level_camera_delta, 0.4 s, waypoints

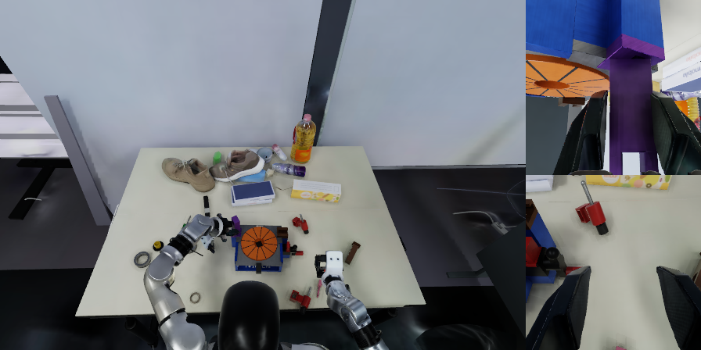R 235 859 384, -3 45 89, 100 0 3, 47. L -74 869 494, 60 72 34, -49 1 87, 28. Camera 987, 2 75 66, 100 -3 0

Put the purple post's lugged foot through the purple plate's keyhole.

R500500500500500500501 L500499501499499499521
